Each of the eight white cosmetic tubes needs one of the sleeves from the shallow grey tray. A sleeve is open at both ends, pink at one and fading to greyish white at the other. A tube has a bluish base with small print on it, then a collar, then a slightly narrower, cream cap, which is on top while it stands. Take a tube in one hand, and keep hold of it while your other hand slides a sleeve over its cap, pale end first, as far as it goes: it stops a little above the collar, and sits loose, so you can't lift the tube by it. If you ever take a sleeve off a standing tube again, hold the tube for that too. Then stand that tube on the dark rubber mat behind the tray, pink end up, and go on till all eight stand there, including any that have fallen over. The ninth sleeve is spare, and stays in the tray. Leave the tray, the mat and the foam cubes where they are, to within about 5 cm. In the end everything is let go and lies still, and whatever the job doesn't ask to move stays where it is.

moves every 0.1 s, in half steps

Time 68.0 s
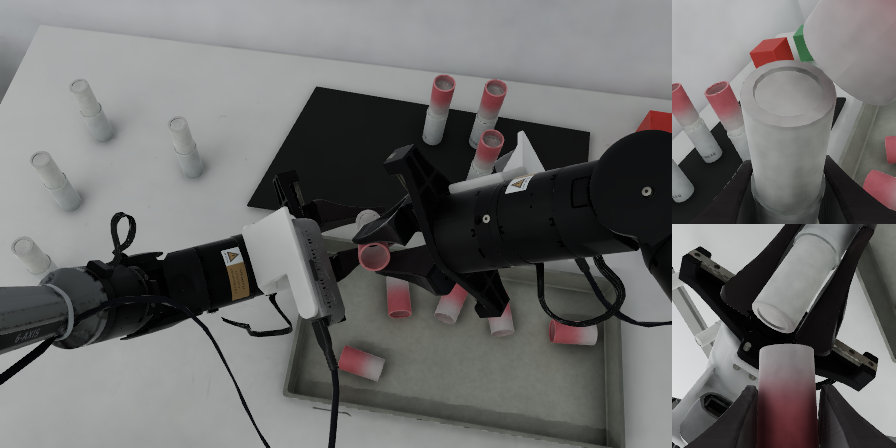C562 R507622307434572521554565447024 L512641323591520538531529410023

R501516504495496507490
R502518510497498505490
R502520514
R508516513
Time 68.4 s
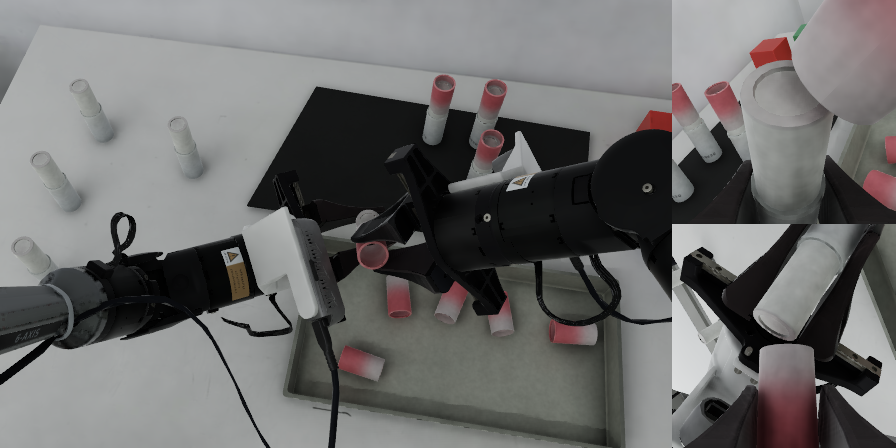C562 R507623308432570520553566447024 L512641323591520538531529410023

R514510512
R515504514
R508502513
R490502510
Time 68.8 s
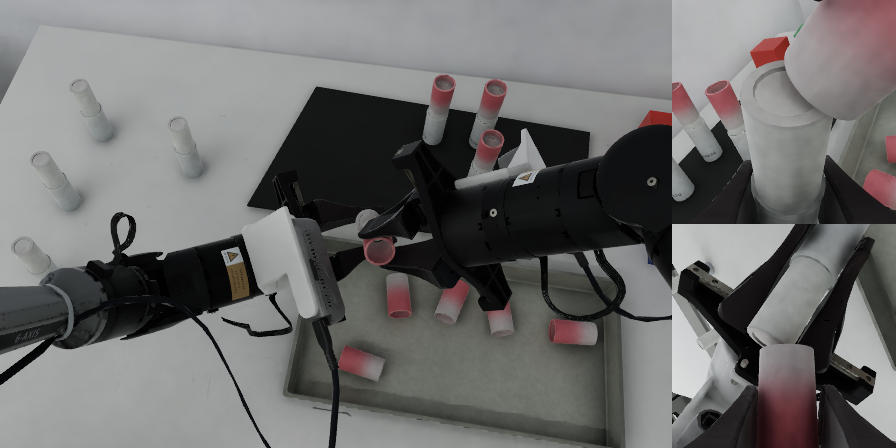C562 R508624309432571520553566446024 L512641323590520538531529410023

R477504508
R475502510
R482502513498498500490
R500498522496500501490
